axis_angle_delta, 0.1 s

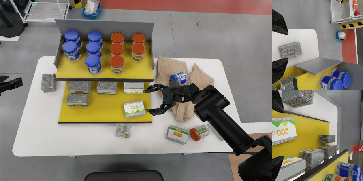R 461 -86 107, 3 88 -48, 100 -3 0, 92. L 513 472 237, 72 -9 -69, -13 -99 -1, 55. Camera 149 -2 866, 44 -6 -89, -2 -100 6

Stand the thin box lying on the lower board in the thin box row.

right position: -0.1 -0.7 -1.7; rotation: 0.00 -0.02 1.00 4.5; gripper: 9.3
left position: 0.0 0.0 0.0; gripper: 5.5
